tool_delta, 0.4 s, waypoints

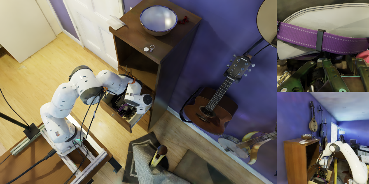R -40 1365 582, -28 91 29, 65 -4 76, 32. Camera 1327, 0 89 45, 100 0 0

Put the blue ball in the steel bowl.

R501500500499500497501
